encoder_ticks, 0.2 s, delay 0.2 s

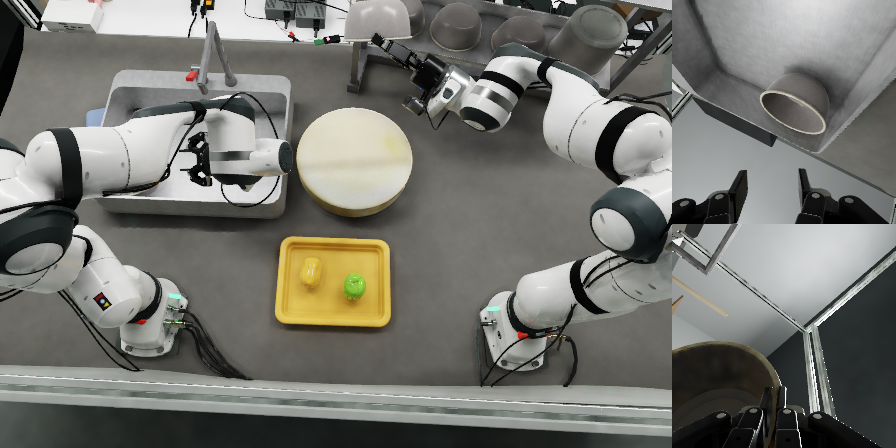R joints 5 1 22 -128 138 112 84, 534 -73 499, 35 88 32, -67 0 74, 9. L joints -46 -6 -5 -141 44 89 3, 339 416 254, 21 84 -50, -89 -4 -46, 46. Camera -190 7 1220, 35 0 -94, 4 -100 1
2100,2054,2304,588,3624,3322,3001,9,1527,1979,1991,446,2551,3062,2085,46

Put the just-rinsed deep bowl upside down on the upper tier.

2069,1987,2274,528,3661,3281,2869,0,1576,1889,2057,375,2517,3179,2047,46
